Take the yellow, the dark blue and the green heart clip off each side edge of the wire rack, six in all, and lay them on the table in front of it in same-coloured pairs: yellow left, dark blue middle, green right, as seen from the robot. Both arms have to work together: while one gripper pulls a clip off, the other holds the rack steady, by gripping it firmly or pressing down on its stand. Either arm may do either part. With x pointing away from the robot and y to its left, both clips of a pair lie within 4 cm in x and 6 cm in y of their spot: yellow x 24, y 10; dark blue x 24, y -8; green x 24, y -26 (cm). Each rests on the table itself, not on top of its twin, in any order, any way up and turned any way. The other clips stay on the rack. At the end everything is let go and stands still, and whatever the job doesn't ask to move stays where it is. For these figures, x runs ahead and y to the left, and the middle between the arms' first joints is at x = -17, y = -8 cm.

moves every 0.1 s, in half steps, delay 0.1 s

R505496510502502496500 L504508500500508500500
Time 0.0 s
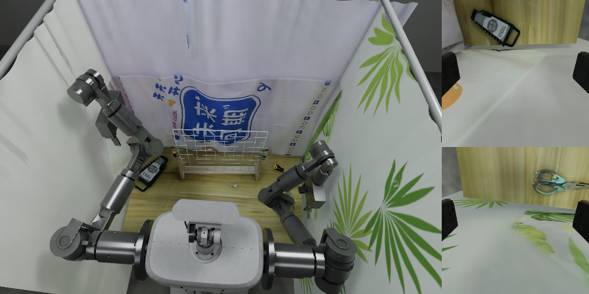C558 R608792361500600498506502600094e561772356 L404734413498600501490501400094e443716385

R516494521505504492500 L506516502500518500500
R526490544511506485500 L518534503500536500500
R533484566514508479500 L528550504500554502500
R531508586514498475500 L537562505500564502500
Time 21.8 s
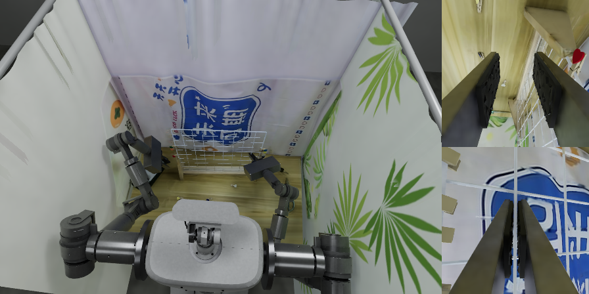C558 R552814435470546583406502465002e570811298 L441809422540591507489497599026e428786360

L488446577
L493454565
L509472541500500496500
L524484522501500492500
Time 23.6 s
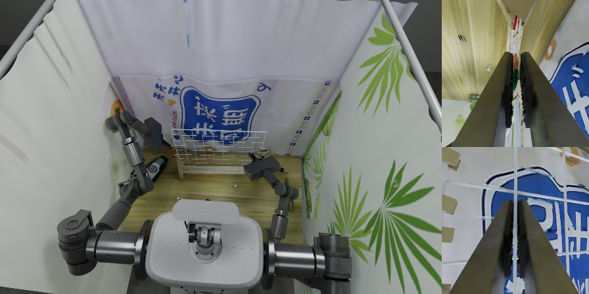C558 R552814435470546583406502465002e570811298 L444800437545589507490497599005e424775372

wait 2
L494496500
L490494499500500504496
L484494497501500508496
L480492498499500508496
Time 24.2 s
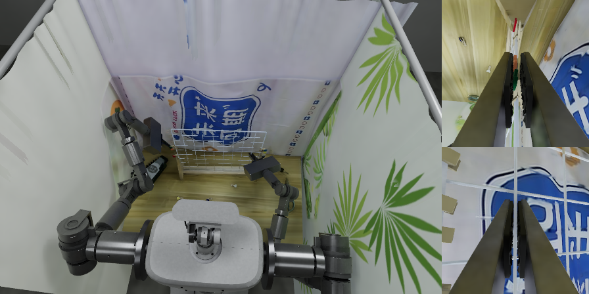C558 R552814435470546583406502465002e570811298 L442799437543590507490497599005e423775373

L482492499
L486494499500498504496
L492498499
Le488502501
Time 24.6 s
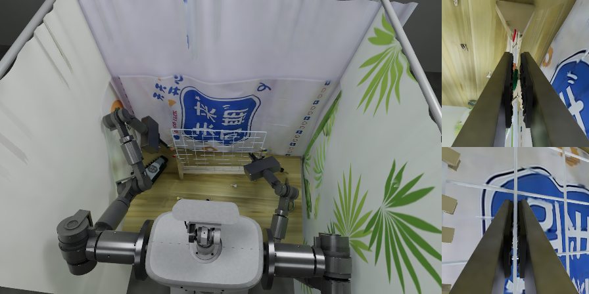C558 R552814435470546583406502465002e570811298 L439798437540591507489497599005e421774374

Le490502501
hold
hold
hold
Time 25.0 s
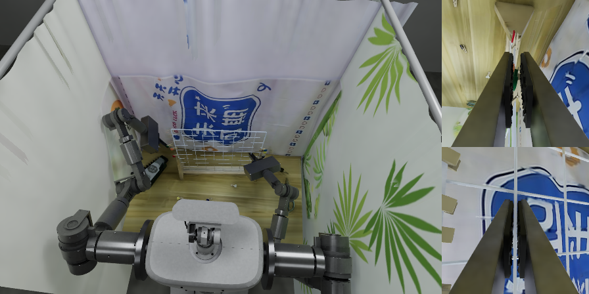C558 R552814435470546583406502465002e570811298 L439797437540591508489496599005e421775373

L501504490
L502506478
L506516451
L510524429
L527540414
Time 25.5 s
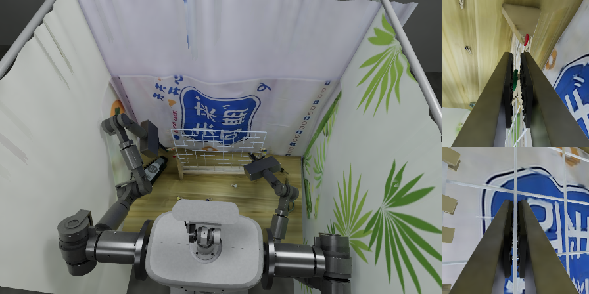C558 R552814435470546583406502465002e570811298 L439799430540591508488496599005e422779369

L543550408
L571558428500498494496
L592562450499496492496
L601562462499496492496e538538419
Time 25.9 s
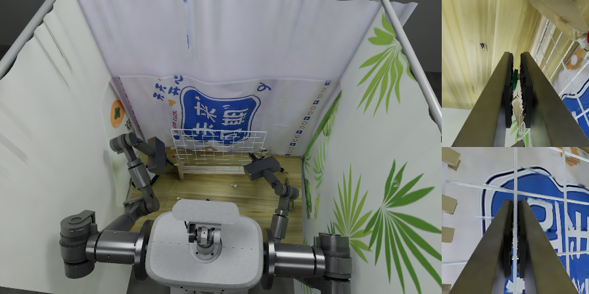C558 R552814435470546583406502465002e570811298 L454812412542590509487497599005e432791351

L604560470499496492496e524534424
L604562472499498492496
L606562471499498492496
L604562472499496492496
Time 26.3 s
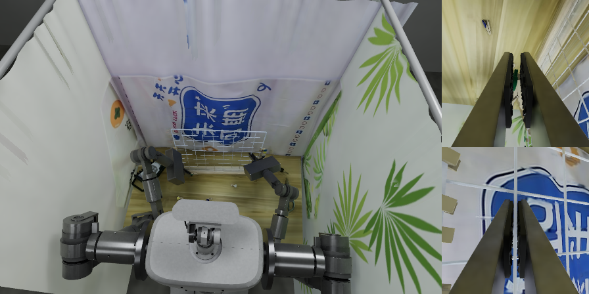C558 R552814435470546583406502465002e570811298 L476825407547588510483498599005e439797335

L604560472501496492496e507522437
L604560472501496492496e494524446
L600562472499496492496
L602560474499496492496
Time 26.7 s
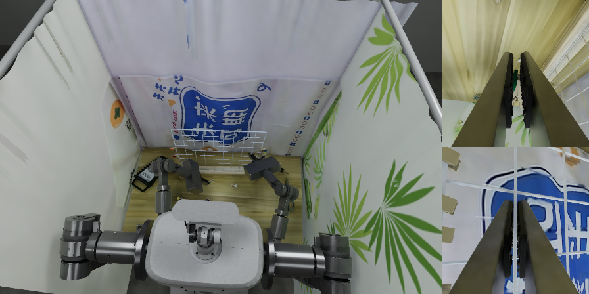C558 R552814435470546583406502465002e570811298 L499838401552585512479498598004e443800322

L604560474499496492496e505508463
L604560472499494492496e496510472
L600560474502496494496
L594560474502496494496
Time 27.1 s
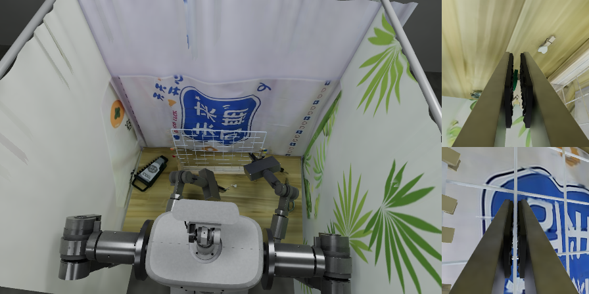C558 R552814435470546583406502465002e570811298 L521852396556582514476500597004e446801315

L590558477501496492496e502502494
L565556479e483510509
L537556485
L519556490500498498496
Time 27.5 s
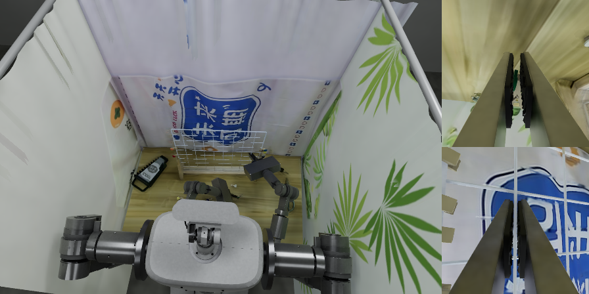C558 R552814435470546583406502465002e570811298 L536865391558580516474500597004e446802313

L511556489
L507542493e471514518
L500530496e464516523
L496516502502502500522
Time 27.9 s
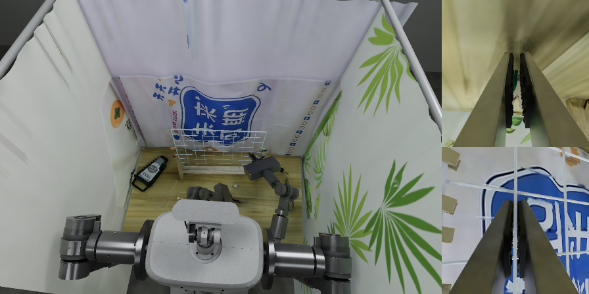C558 R552814435470546583406502465002e570811298 L538874389559579516473501596004e443803314

L500504502500500500522
L500500500500500500509
hold
hold
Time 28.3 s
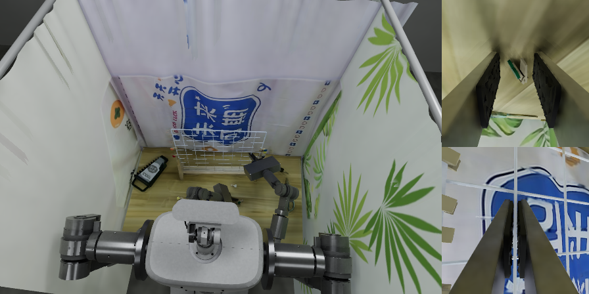C558 R552814435470546583406502465002e570811298 L538875390559579516474501596026e442804316

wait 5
R500500500500500500525 L500486500
R500498500500500500525 L500472502
R503500492502498498509 L493444507500496500500
R507500483e529510486 L483420511500492500500e481510508
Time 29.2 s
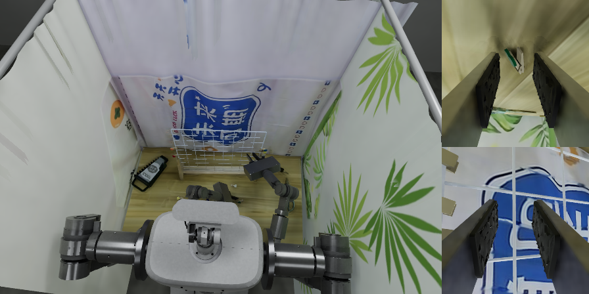C558 R552814435469546583406500465027e571811297 L537868391559579517473500596026e441804315

R515500467e532512471 L454414522502478500500e463520495
R522500452 L422414534504466500500
R522502446 L407420536504462498500
R520502446 L401424536502458498500
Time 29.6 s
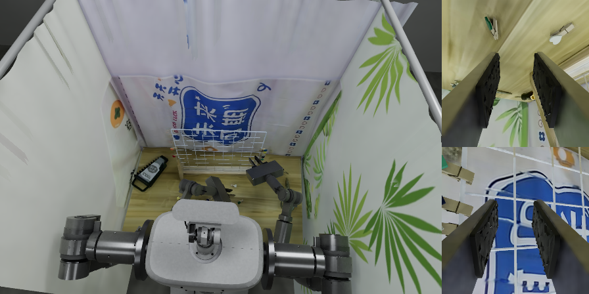C558 R556813426469546583406500465026e575813291 L523848397555577531451499587026e436807312

R515502461 L401424536502456498500e471514486
R510502475 L403424536504456498500e468512501
R505502488 L399424540504456500500
L401424538504458500500
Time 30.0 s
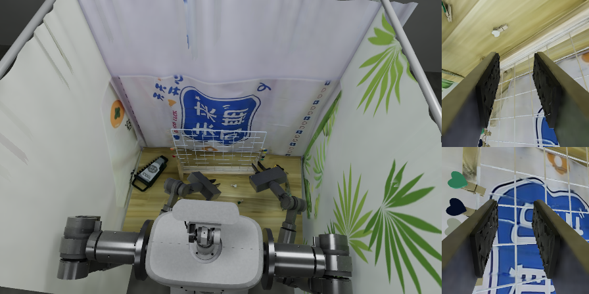C558 R558814420469546583406500465026e577814284 L501831406542576550425499566026e432809309

L401422538504458498500e496500520
L403420538504456498500e491498539
L401420540504456500500
L401422538504456498500
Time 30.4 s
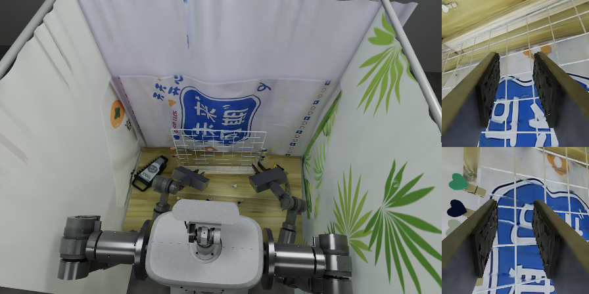C558 R558814420469546583406501465026e577814284 L479815413524575562407499537026e433808314

L403420538504456498500e501486566
L403420538504458498500e491482587
L415430535504464500500
L430442528502468500500
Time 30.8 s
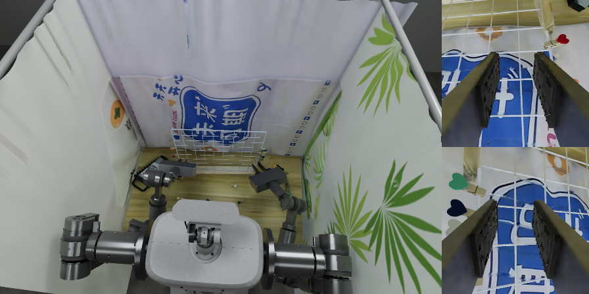C558 R558814420469546583406501465026e577814284 L458799421504573568400500506026e433804327

L453460518502480498500e481484560
L473474512502488500500e464494555
L485488507
L496496504
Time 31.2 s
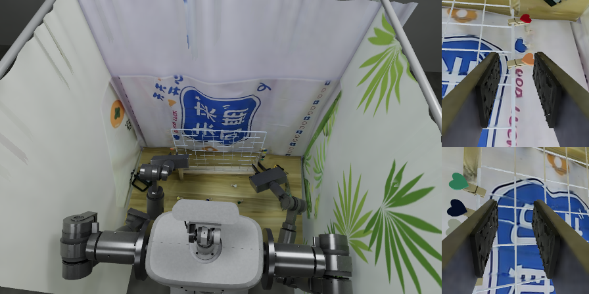C558 R558814420469546583406501465026e577814284 L452792424497572569400501495026e432801336

hold
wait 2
R502502502500500498500e496500504
R511510507497498490500e493498517
R519522515492494481500e493496535
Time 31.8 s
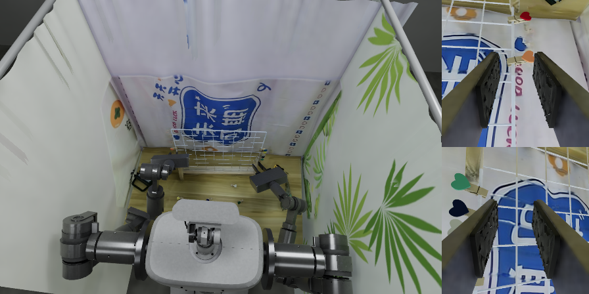C558 R560815420471548583407504464026e577814287 L452792424497572569400501495026e432801337

R528530518490490475500e494494551
R536534519485486469500e493492563
R542536519483482465500e490486577
R541534515479478466500e488482581
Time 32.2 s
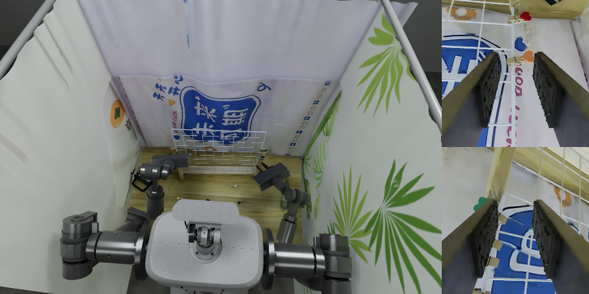C558 R568823424476563574415522453026e575812299 L452792424497572569400501495026e432801337

R539532507475474468500e487476589
R536524499476470470500e487470589
R527516490474466474500e487464591
R519504482472464480500e487460591
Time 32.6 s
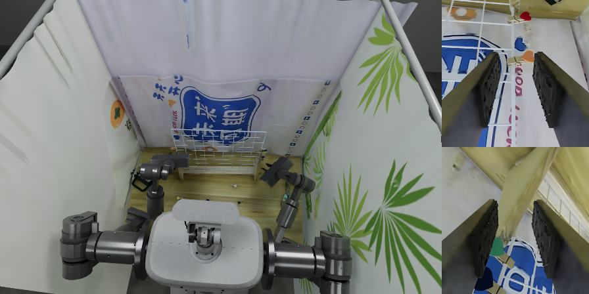C558 R575830423478581554435529430026e573806317 L452792424497572569400500495026e432801337

R508494475471464486500e487456587
R500484470473464490500e488454581
R491474467476464496500e488454571
R485470467478466502500e489454563
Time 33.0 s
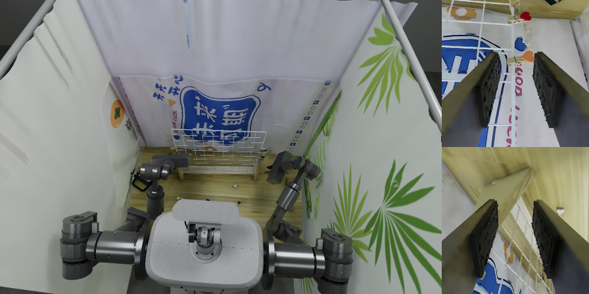C558 R576828416473592528461516410026e570797333 L452792424497572569400500495026e432801337

R483466469482470503500e490460551
R484468473486476503500e493466539
R486474481490482505500e494476529
R491484489494490504500e495484516
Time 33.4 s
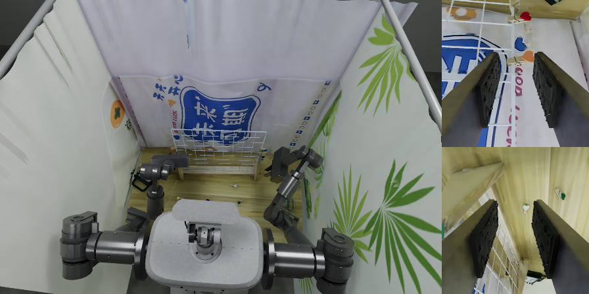C558 R572821410467593512479505402026e569790343 L452792424497572569400500495026e432801337

R496494496e498494504
hold
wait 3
R505506512 L501498508
R510510523 L499496518
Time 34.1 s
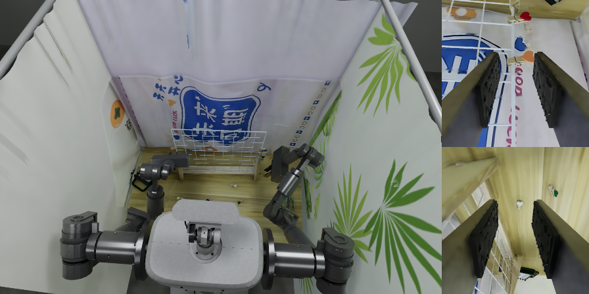C558 R572821410465593510481504402026e570787345 L452792424496572569400500495026e431801338

R522518550 L498494530e475492536
R530526574502500498500e549484534 L499492540e470488547
R526516580e553476540 L498490544502502500500
R525508582 L499490542
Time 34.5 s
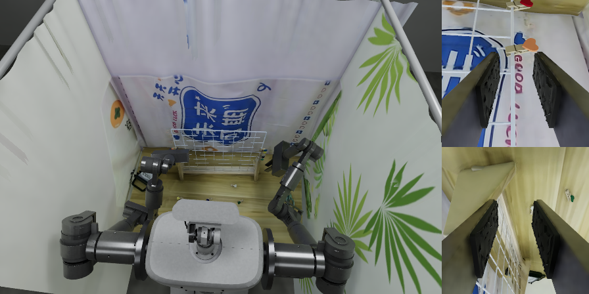C558 R576826424466593511481504402026e575784350 L452791432498572569400501496026e428799345

R503502562502500504500 L501492534
R483498537503500508500 L500492526e482488530
R475500518501498508500 L499496512500500500474e476494524
R475500508501498508500 L498498504500500500474
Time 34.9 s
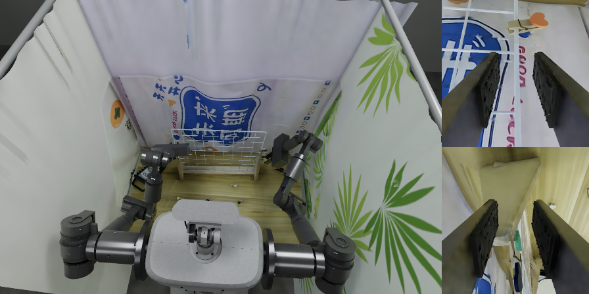C558 R575826433462592512481505402026e579780356 L451789438497572570400501495006e426797349

R484500503 L500500500500500500494
R496498500
hold
hold
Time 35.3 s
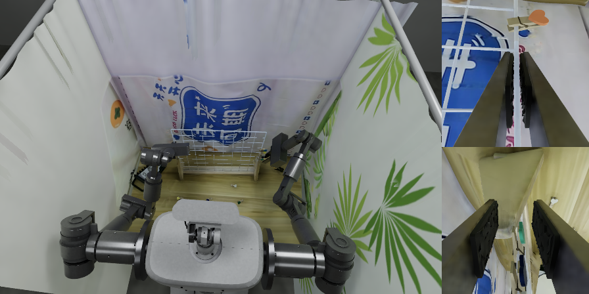C558 R573826434460591512481505402026e579779356 L452789438498572570400501495004e425796350

R494498498
R488496499500502500500
R492496499500502500474
R498498498500500500474
R500500500500500500494
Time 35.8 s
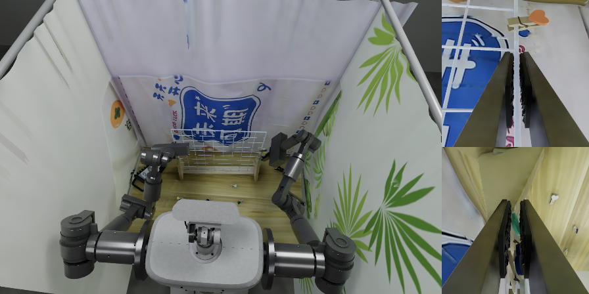C558 R572825434460591512480505402006e578779356 L452789438498572570400501495004e425796350

R500500500500500500495
R500500500500500500495
hold
R506498500500500498495
R512496499
R518494497500500496495
R520494494
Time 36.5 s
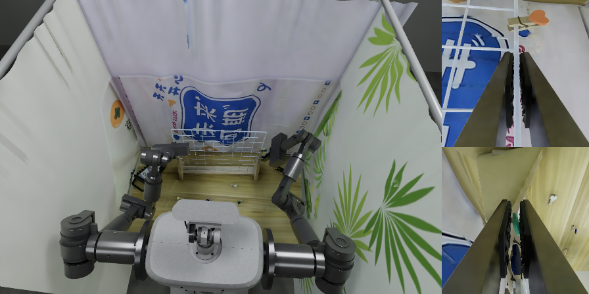C558 R573825433461591512481504402006e579779356 L452789438498572570400501495004e425796350

R520496496498500496495e522506500
R516496497e522506500
R510496497
hold
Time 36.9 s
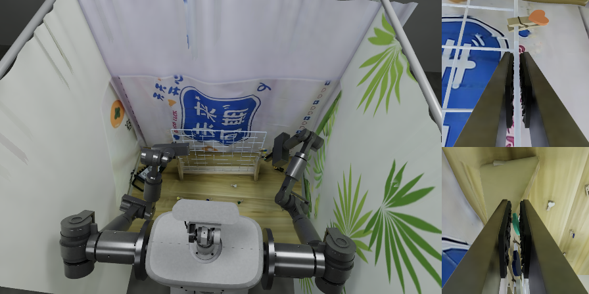C558 R576824432463592511481504402006e581780356 L452789438498572570400501495004e425796350

hold
hold
R499502490
R496502478
R490504449
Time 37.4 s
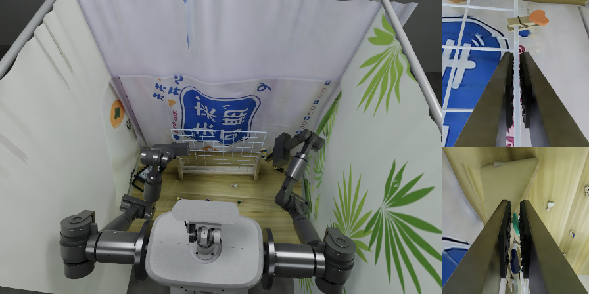C558 R577823430463592511480504402006e580782354 L452789438498572570400501495004e425796350

R484504427
R477522410500498500495
R472542396500494500495
R466570404498490500495e487564413
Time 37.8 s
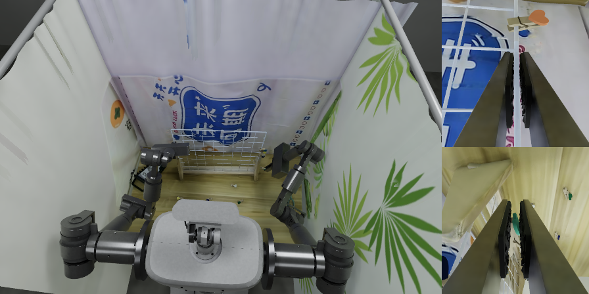C558 R573828412463592511482505402006e576792342 L452789438498572570400501495004e425796350

R464590421496486500495e495558414
R464598429496484500495
R467600436496486500495
R469596442496488500495
